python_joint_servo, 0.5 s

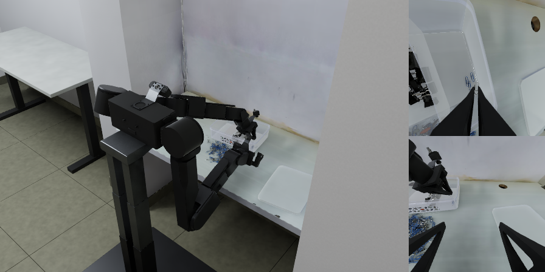R joints 1 5 -2 -113 -5 0 43, 443 -231 120, 93 0 -36, 0 -100 1, 99. L joints 66 10 -76 36 90 29 -44, 615 -124 67, 34 -37 -87, -17 -93 33, 7. Camera -818 -1002 1214, 63 53 -56, 65 -76 0
right.servo_j([0.026, 0.092, -0.033, -1.979, -0.088, -0.004, 0.751])
right.gripper.move(0.099)
left.servo_j([1.147, 0.177, -1.330, 0.623, 1.567, 0.500, -0.764])
left.gripper.move(0.007)

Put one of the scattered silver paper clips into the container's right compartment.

left.servo_j([1.137, 0.222, -1.333, 0.505, 1.563, 0.438, -0.745])
left.gripper.move(0.005)
